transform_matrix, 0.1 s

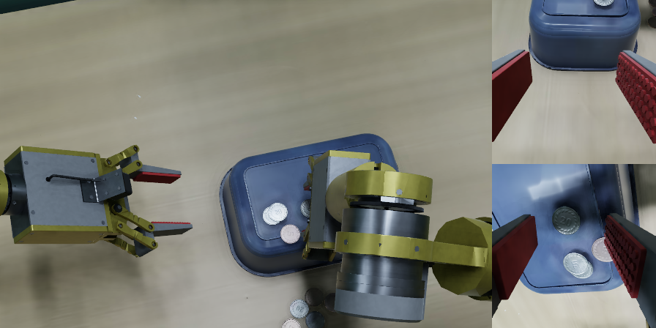R 420 -76 99, 25 1 -97, -93 29 -24, 48. L 466 82 103, 0 -75 -66, -100 0 0, 57. Camera 187 62 952, 34 -8 -94, -23 -97 0
right matrix: -0.275 -0.927 0.254 0.420 -0.958 0.287 0.011 -0.076 -0.083 -0.240 -0.967 0.099; gripper: 0.048
left matrix: -0.004 -1.000 0.000 0.466 -0.663 0.002 -0.749 0.082 0.749 -0.003 -0.663 0.103; gripper: 0.057

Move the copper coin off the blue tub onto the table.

right matrix: -0.533 -0.823 0.196 0.416 -0.841 0.540 -0.020 -0.068 -0.090 -0.176 -0.980 0.106; gripper: 0.052
left matrix: 0.001 -1.000 -0.005 0.464 -0.665 0.003 -0.747 0.083 0.747 0.004 -0.665 0.099
